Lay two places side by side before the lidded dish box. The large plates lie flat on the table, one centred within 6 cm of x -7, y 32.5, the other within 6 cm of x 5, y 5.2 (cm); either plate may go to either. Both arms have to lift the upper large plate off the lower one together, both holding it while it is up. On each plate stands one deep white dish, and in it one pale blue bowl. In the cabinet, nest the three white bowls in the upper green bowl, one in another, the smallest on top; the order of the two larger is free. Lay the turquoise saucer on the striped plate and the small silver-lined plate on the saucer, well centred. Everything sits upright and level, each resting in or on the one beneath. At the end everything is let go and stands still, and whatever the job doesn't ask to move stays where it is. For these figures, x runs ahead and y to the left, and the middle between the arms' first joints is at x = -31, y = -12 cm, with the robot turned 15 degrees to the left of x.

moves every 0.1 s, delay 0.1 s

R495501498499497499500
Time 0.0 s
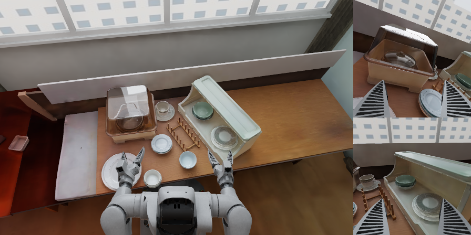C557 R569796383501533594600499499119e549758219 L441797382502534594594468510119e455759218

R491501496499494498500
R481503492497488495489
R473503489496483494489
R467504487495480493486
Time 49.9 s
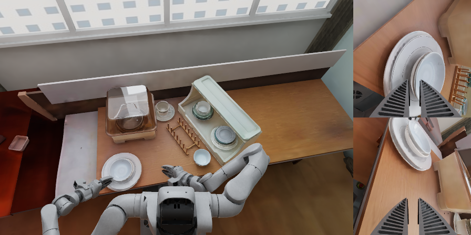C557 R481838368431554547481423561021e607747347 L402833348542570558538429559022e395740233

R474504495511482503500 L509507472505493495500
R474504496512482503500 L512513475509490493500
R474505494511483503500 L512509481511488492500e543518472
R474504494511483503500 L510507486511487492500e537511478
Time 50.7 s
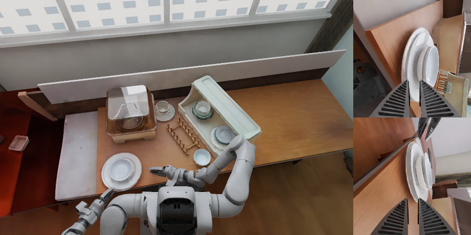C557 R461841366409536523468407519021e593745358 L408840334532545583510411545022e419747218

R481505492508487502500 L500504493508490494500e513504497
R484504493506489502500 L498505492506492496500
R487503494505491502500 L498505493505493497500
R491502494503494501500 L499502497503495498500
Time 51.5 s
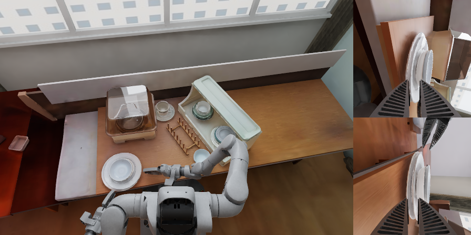C557 R454843365406531511469405502021e586747361 L409841331524533591499406535022e426750216

R499500496
R499500496
R499500497
R499500498
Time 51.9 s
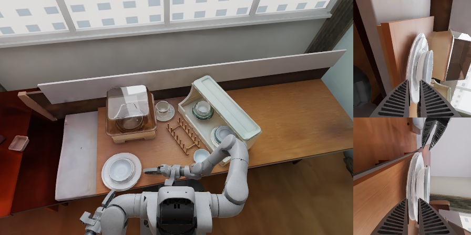C557 R454843364405531510469405502021e585747361 L409841331524533591498406535022e426750217

hold
hold
hold
R495501500499500499500
R490502501
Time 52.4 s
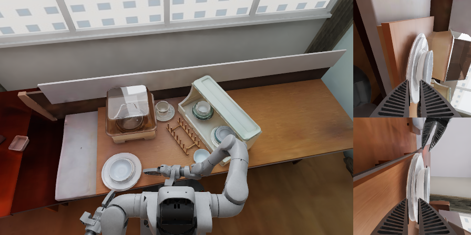C557 R453842364405531510469405503021e585747361 L409841331524533591498406535022e426750217

R489503502
R490503501
R490503501
R490503502
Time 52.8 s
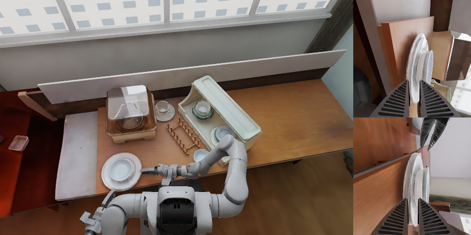C557 R449842364405531509469405503021e583748362 L409841331523533591498406535022e426750217

R494503501
R495503500
R495503501
R495502502
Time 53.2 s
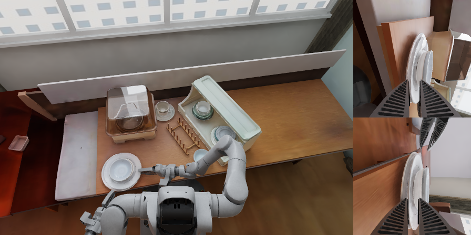C557 R445843364405531509469405503021e580749362 L409841331523533591498406535022e426750217

R495502502
R497501501
R499501500500500499479
R500501500500500499479
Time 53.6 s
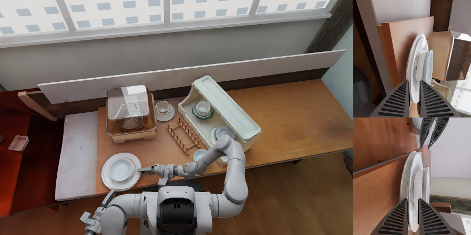C557 R444843364406532509468405503005e580750362 L409841331523533591498406535022e426750217

R500500501500500500495
R500499502
R500499502
R500499502
R499499499493500499498
R499499497485500499498
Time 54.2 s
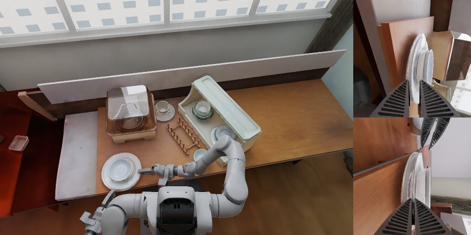C557 R444843364406532509468405505002e579750362 L409841331523533591498406535022e426750217

R499499497489500499498
R501500500496500499498
hold
Re504502498
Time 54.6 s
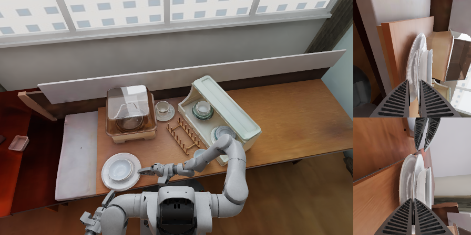C557 R444843363406534505467407515002e580748363 L409841331523533591498406535022e426750217

Re503503498
hold
R500501498
R500501498
